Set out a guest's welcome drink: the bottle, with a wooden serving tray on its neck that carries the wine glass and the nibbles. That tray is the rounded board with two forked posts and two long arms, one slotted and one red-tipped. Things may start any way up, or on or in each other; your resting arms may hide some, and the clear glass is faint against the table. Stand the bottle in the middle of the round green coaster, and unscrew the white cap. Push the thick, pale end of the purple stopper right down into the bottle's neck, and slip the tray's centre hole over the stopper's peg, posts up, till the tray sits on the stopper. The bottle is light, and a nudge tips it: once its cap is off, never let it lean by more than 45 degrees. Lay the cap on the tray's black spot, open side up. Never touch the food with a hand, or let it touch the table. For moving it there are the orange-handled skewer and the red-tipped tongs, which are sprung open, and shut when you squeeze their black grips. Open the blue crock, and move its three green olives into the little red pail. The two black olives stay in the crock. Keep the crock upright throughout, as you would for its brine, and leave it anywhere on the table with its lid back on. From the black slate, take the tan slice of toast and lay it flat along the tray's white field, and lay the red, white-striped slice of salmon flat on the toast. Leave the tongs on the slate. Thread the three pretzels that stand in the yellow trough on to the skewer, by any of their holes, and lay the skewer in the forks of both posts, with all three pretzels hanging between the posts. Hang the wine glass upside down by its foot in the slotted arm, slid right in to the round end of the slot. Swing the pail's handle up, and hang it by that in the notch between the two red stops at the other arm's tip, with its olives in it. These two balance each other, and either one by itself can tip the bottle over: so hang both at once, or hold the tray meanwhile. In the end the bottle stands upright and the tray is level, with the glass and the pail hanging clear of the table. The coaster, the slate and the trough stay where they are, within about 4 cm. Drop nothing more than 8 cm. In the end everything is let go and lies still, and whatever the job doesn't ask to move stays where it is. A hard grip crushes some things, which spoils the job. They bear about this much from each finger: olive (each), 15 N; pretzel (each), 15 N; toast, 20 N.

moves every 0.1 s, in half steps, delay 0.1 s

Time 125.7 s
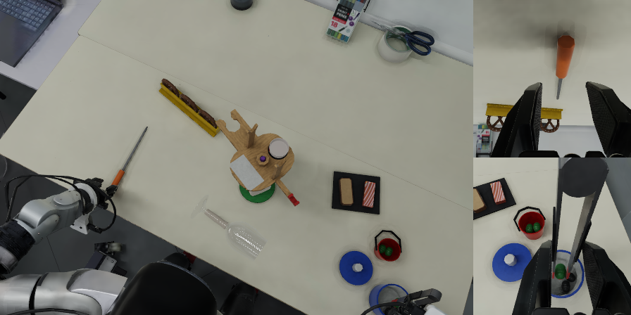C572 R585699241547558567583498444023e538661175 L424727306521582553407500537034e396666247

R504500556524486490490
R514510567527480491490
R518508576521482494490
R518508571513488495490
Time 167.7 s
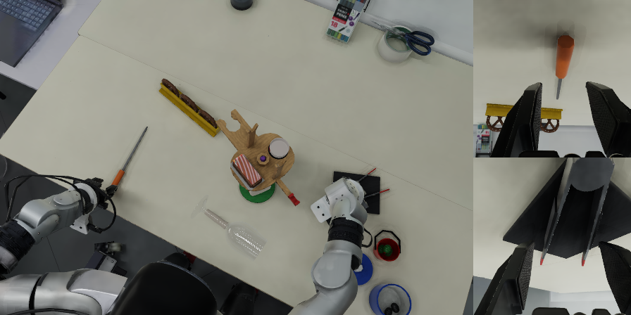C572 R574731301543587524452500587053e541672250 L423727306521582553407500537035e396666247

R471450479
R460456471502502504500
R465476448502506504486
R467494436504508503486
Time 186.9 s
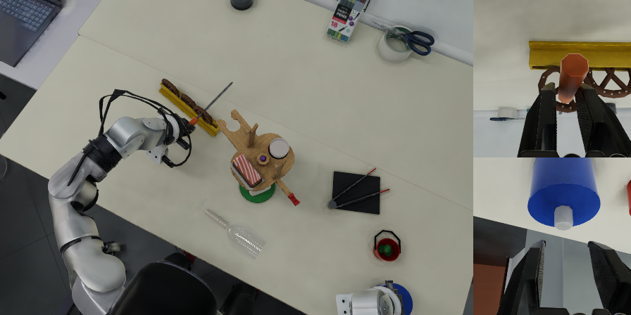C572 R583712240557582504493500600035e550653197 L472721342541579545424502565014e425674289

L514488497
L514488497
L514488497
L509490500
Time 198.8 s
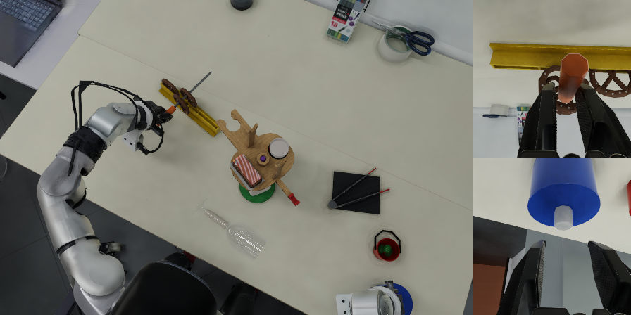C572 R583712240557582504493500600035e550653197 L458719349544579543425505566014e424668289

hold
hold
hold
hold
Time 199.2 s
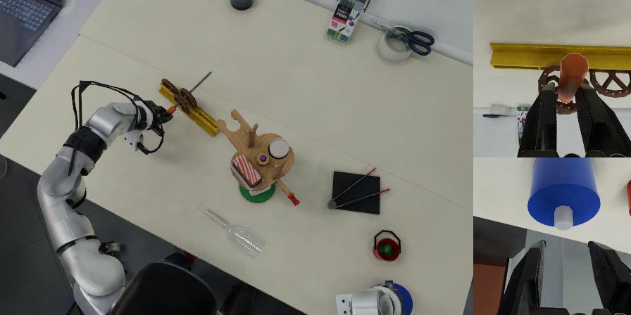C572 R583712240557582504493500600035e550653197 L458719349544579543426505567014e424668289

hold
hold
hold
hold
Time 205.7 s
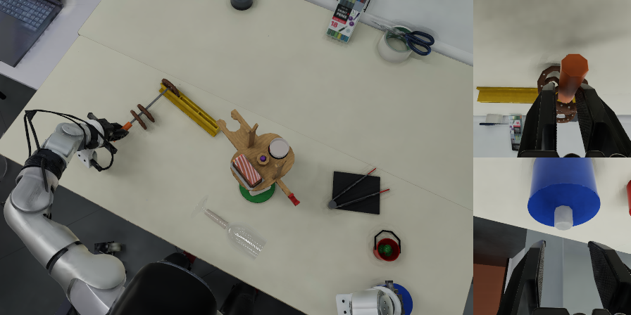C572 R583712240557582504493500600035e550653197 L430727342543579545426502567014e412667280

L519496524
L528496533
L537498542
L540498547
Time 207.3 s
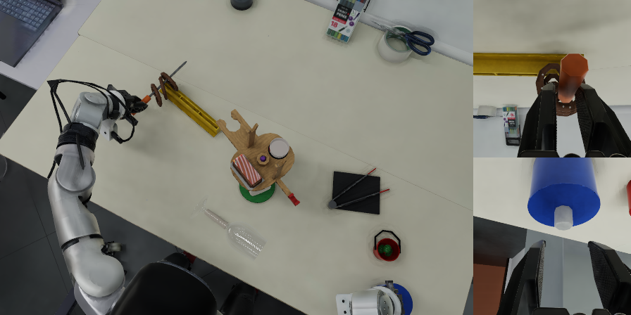C572 R583712240557582504493500600035e550653197 L442720356542578546425502566014e428669291

L507496501
L505496502e511494504
L506494504
L505496502
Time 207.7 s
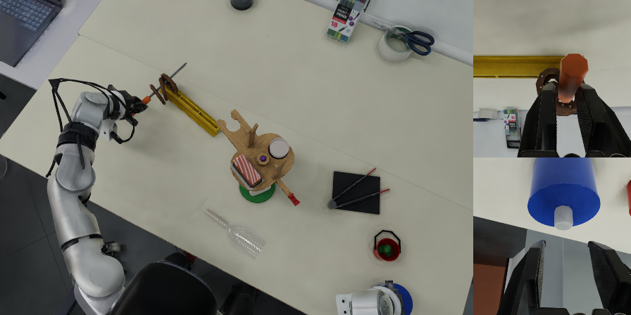C572 R583712240557582504493500600035e550653197 L442719356542579545425501567014e428668291

hold
hold
hold
hold
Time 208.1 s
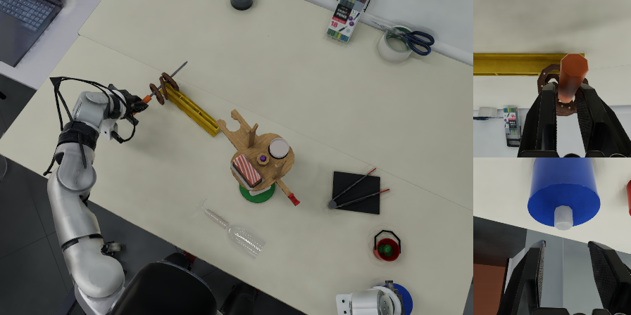C572 R583712240557582504493500600035e550653197 L443719356542579546425501566014e428668291

hold
hold
hold
hold
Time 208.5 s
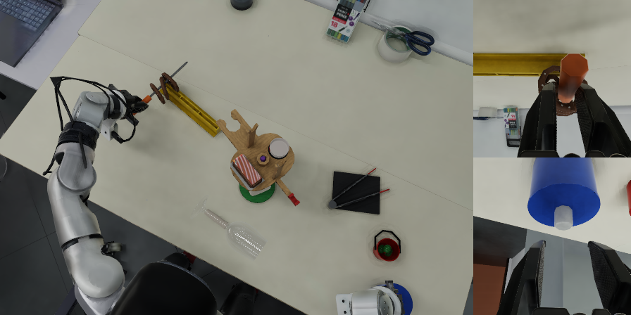C572 R583712240557582504493500600035e550653197 L443719356542579545425501566014e428668291

hold
hold
hold
hold
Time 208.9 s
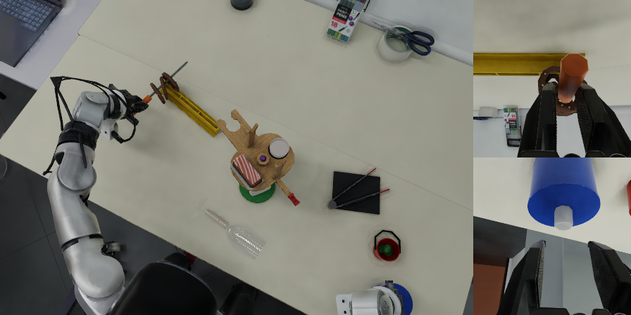C572 R583712240557582504493500600035e550653197 L443719356542579546425501567014e428668291

hold
hold
hold
hold
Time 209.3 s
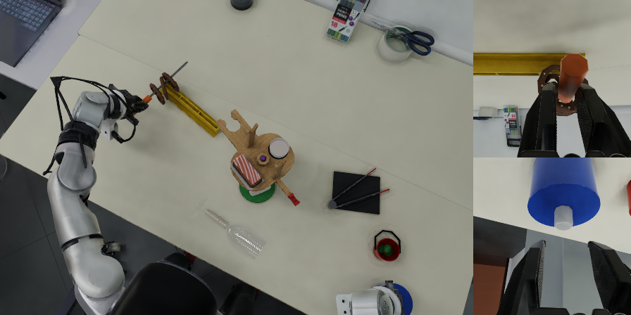C572 R583712240557582504493500600035e550653197 L443719356542579546425501567014e428667291

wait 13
L491488487499502498490
L479474472
L502450465504514503490
L539436462507526505490
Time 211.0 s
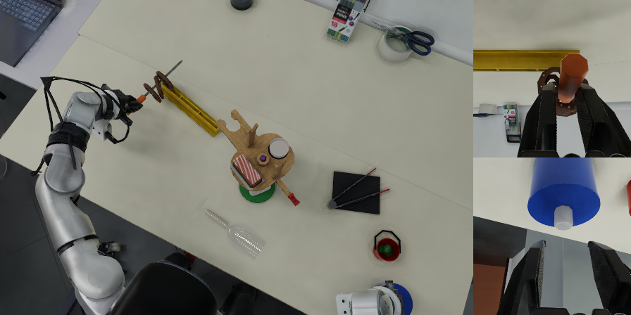C572 R583712240557582504493500600035e550653197 L440715354542578547425501567014e424664289

L566428462511538508490
L564426463513542509490
L565426465515544508490
L564424467517544507490
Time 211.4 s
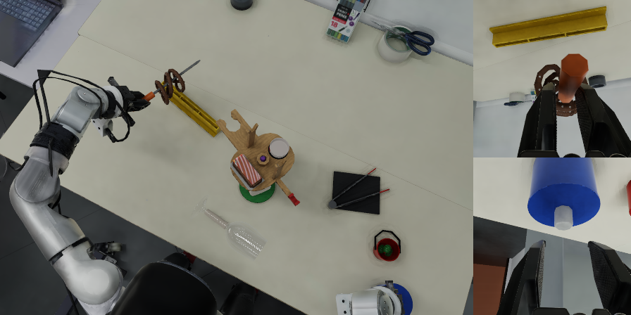C572 R583712240557582504493500600035e550653197 L450700349550574544440493580014e419655284

L563424470519542506490
L562422471520542503490e504468491
L558426473521542503490e507468492
L555436472520542503490
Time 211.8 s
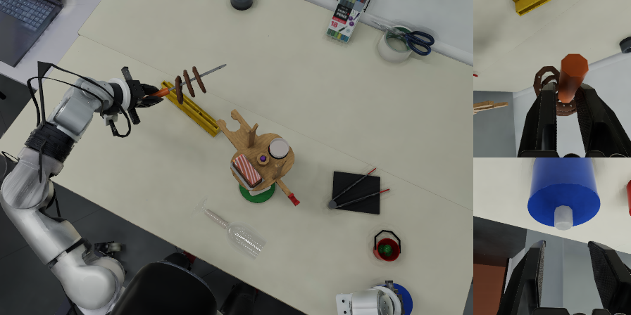C572 R583712240557582504493500600035e550653197 L461684344560569539462482591014e418650282

L551450472517540503490
L553444476521540503490
L554442475522542500490
L553446476523540502490
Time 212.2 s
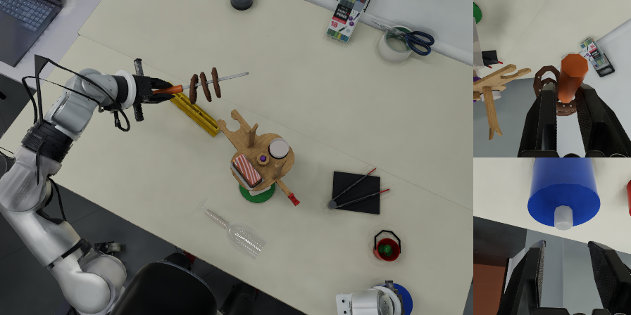C572 R583712240557582504493500600035e550653197 L470673340569565532483471594014e420646281

L549448477524540499490
L549450477524540499490
L549454477524540499490
L552452478526540498490
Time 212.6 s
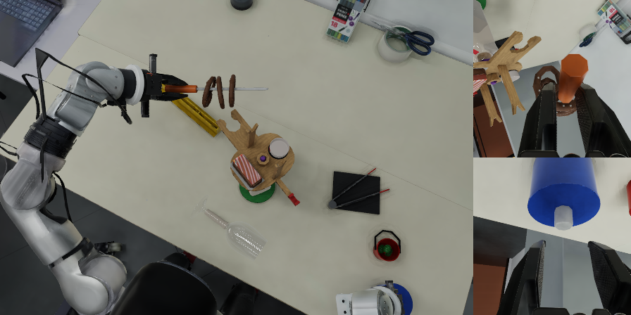C572 R583712240557582504493500600035e550653197 L477666336576561525502461592014e422644282

L549456477526540498490
L551458476528542497490
L548464476526540498490e540488513
L548468476526540498490e545488513
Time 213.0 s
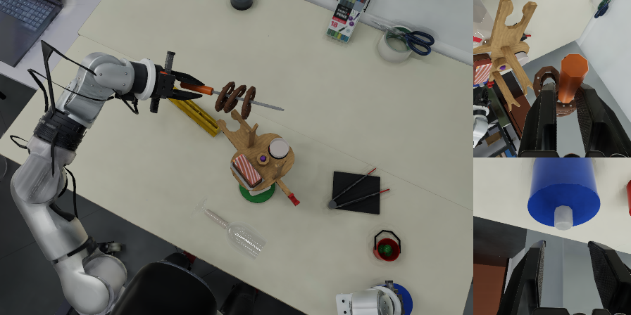C572 R583712240557582504493500600035e550653197 L485659332581557514522448583014e427643284

L546476476521540496490
L545480477521540496490
L543482478521538496490
L540480477520534495490
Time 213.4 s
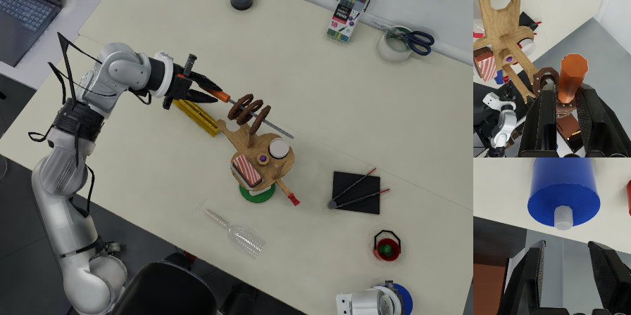C572 R583712240557582504493500600035e550653197 L494656328582557500543438565014e436642287

L533486481515528495490
L526490485511522495490
L520492490507518496490
L518494491505514497490e538510505
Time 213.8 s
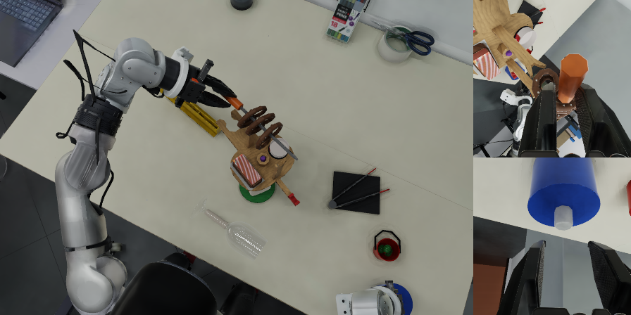C572 R583712240557582504493500600035e550653197 L500655324582557491553433552014e443645289

L516494492505512497490
L514498493506512499490
L516496492505514497490
L510494497503508496490
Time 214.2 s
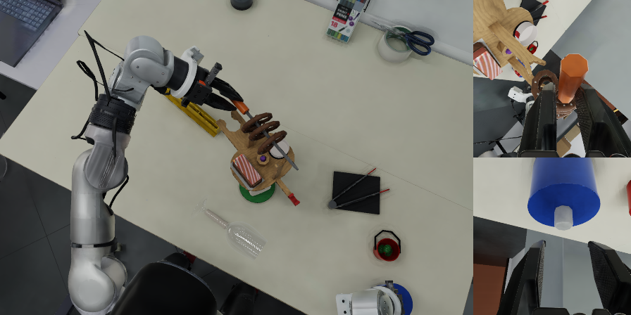C572 R583712240557582504493500600035e550653197 L502655323581557486557432546014e448647290

L502494499
L504498500
hold
hold
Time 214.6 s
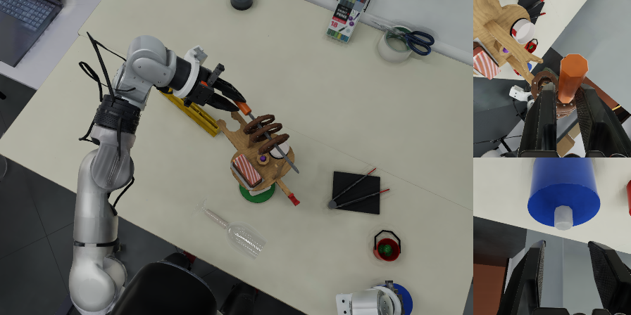C572 R583712240557582504493500600035e550653197 L503654322581557485557430543014e450648291

hold
hold
hold
hold
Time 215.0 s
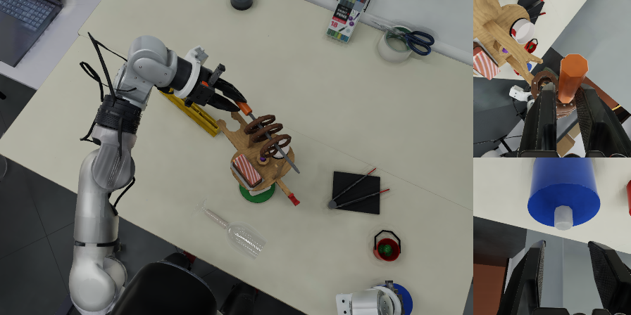C572 R583712240557582504493500600035e550653197 L504655322581557485557430543014e450648291

hold
hold
hold
hold
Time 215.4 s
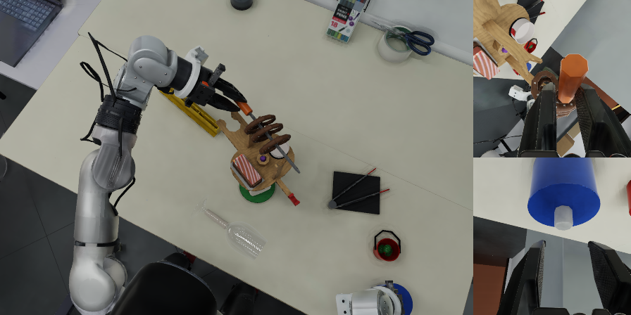C572 R583712240557582504493500600035e550653197 L504655322581556485557430543014e451648291

hold
hold
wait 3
L504514498
L507530496
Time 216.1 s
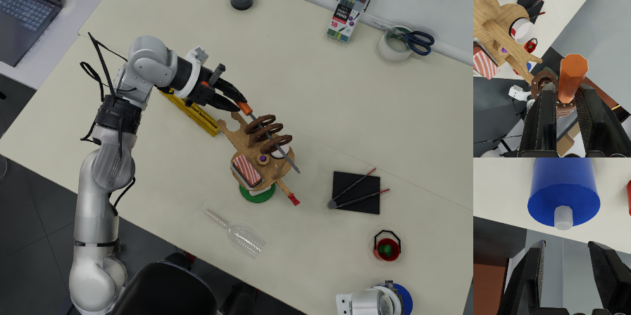C572 R583712240557582504493500600035e550653197 L504655322581556484557430543014e450648291

L505544497
L502550499
L502536499
L500530500
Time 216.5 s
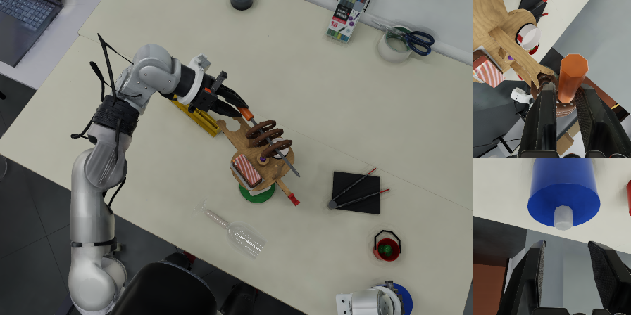C572 R583712240557582504493500600035e550653197 L505660322582556484556430544014e447648291

L497526504
L496526505
L497518504
L498514501
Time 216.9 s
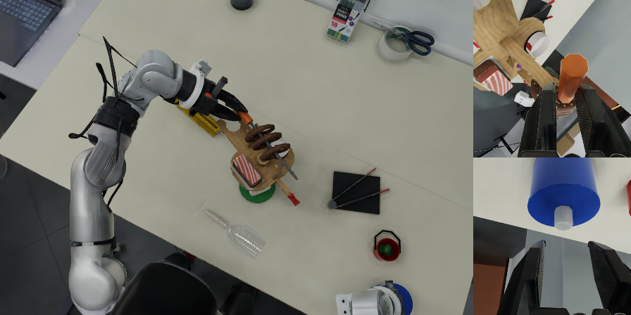C572 R583712240557582504493500600035e550653197 L504665322581556483557430544014e446650292

L498516501
L498514501
L498514501
L500514500e499492498
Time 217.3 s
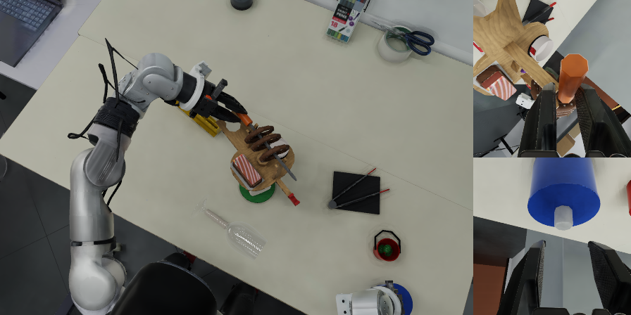C572 R583712240557582504493500600035e550653197 L504667323581556484557430544014e446651292

L499512498e499492498
L499504498
hold
hold
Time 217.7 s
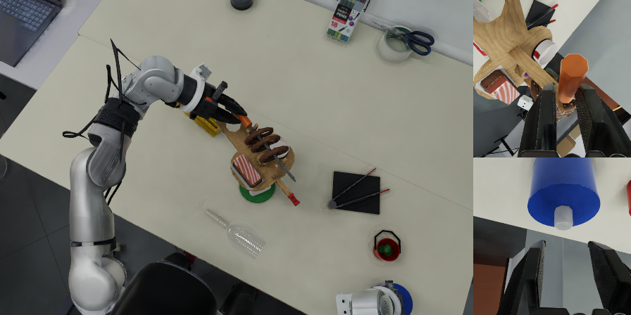C572 R583712240557582504493500600035e550653197 L504669323581556484557430544014e446650292

L499500498500500500522
L499500498500500500522
L500500500500500500517
hold
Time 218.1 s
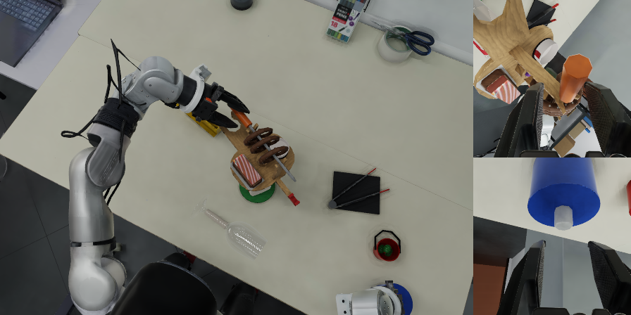C572 R583712240557582504493500600035e550653197 L504669322581556484557431544032e445650292

hold
hold
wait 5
L483484502
L468466503502498499500
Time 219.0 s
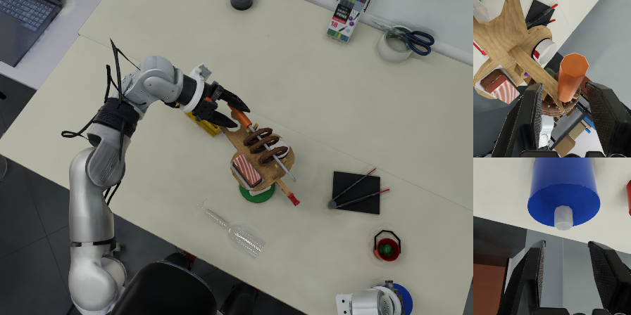C572 R583712240557582504493500600035e550653197 L504669322581556484557430544034e445650292

L457454504498496496500
L456452502493494495500
L473478491478490493500
L486496485470484489500
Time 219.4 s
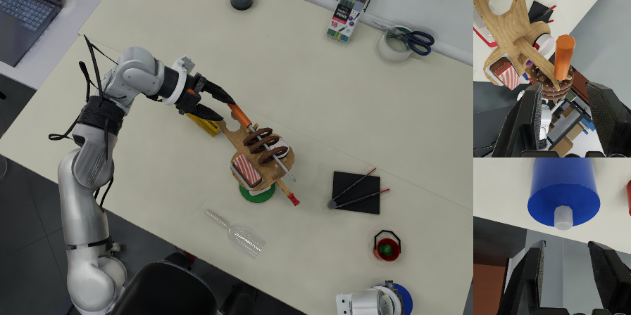C572 R583712240557582504493500600035e550653197 L497662324582556486555431546034e441647290

L494516479461480489500
L497530477458480492500
L499532476456480493500
L499530476458480492500
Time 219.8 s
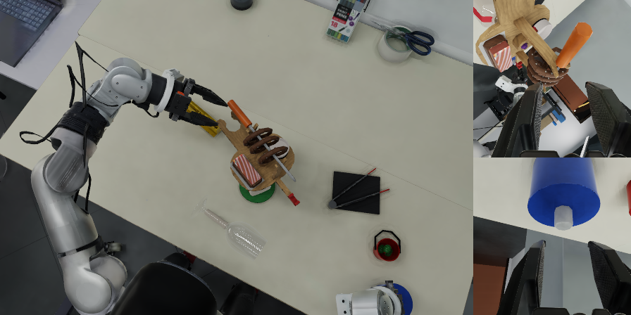C572 R583712240557582504493500600035e550653197 L494663321588546486543438566034e433645287

L498528474457480490500
L499528471457480490500
L501526470455482491500
L501524470456480489500
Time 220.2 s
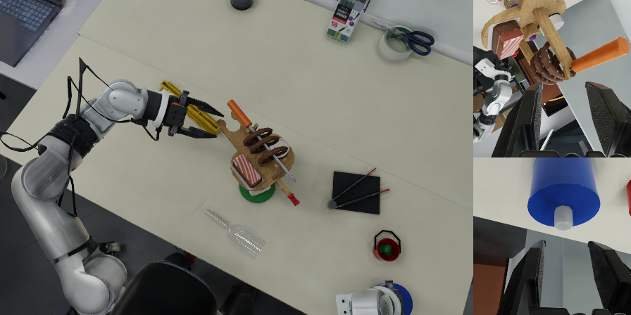C572 R583712240557582504493500600035e550653197 L493667318592538488530454584034e426644284

L499524471456480489500e463518485
L498524470456480489500e462520483
L503520467457482490500
L504518464459484490500
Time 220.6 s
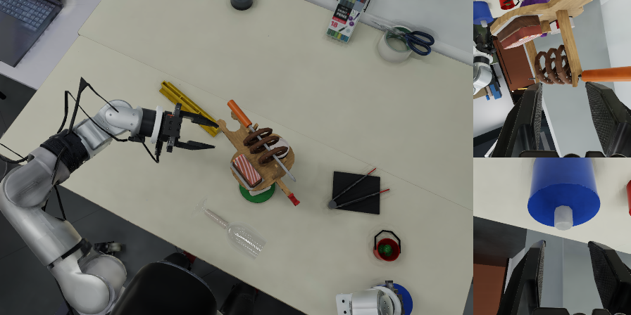C572 R583712240557582504493500600035e550653197 L491671314595529493514476596034e419647281

L502522465457482490500
L500524464456482489500
L500528464455480491500
L500528464455480491500
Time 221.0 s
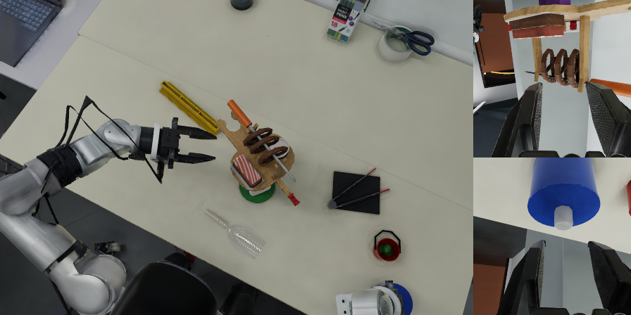C572 R583712240557582504493500600035e550653197 L491674310598522499501499600034e415648278

L497530463455482491500
L497532463454482490500
L496534462454482490500
L499532462456480489500
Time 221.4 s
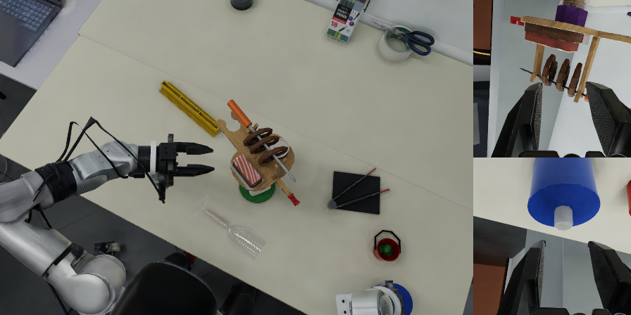C572 R583712240557582504493500600035e550653197 L489678306598517506490520597034e412650275

L498532461456480489500
L498532461456480489500
L496534462456480489500
L496534462456480489500
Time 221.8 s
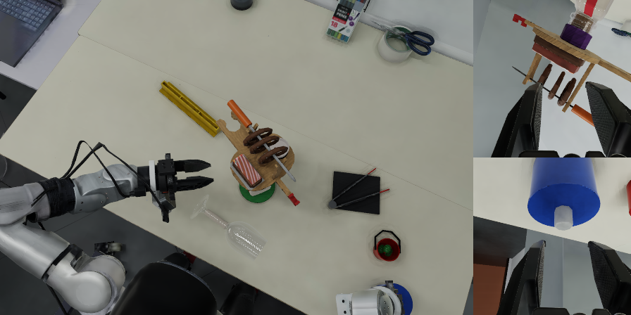C572 R583712240557582504493500600035e550653197 L488685301598514517479547586034e409653273

L494534462456480489500
L496534462456480489500e500520509
L497536463456480489500e504528516
L502528463461480484500
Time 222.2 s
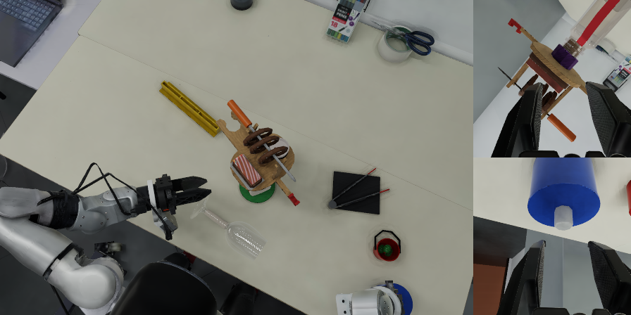C572 R583712240557582504493500600035e550653197 L486693295595516527470568567034e410655275

L506516468465480480500
L500526469461478481500
L494534470459476485500
L490538471459476485500e506570512
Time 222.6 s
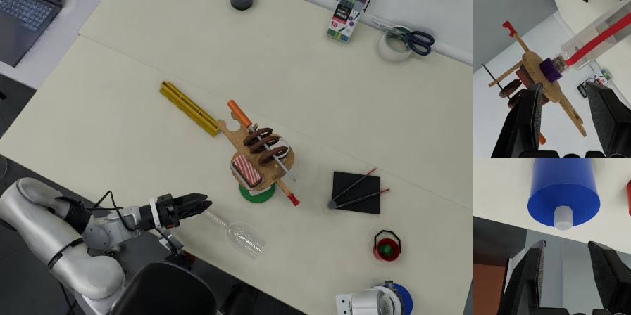C572 R583712240557582504493500600035e550653197 L486700290593515535469583546034e413663280

L491540473459476485500e503576501
L494538476461476484500
L498538479462476483500
L492548479461476484500
